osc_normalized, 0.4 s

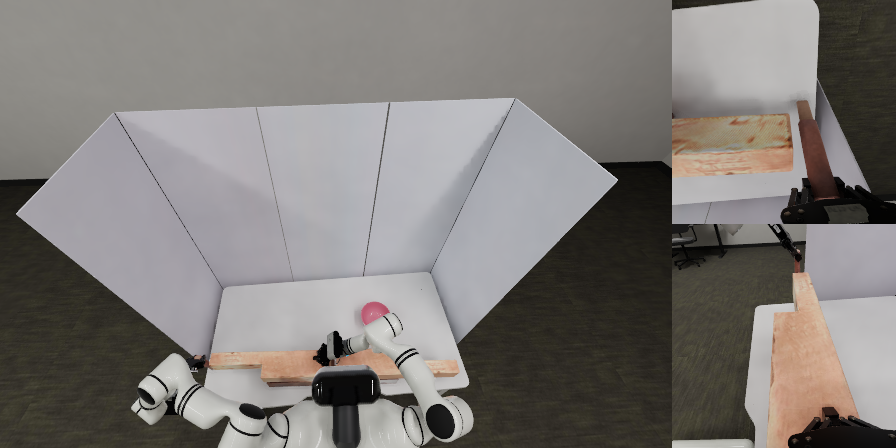R 281 93 157, 1 72 -70, 100 -2 0, 0. L 294 573 191, 62 -1 -78, 3 100 1, 30. Camera -77 34 1421, 66 -4 -75, -5 -100 1

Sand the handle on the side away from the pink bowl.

[0.000, 0.000, 0.000, 0.000, 0.000, 0.000, 1.00, -0.144, -0.001, 0.002, -0.006, -0.060, 0.004, 1.00]
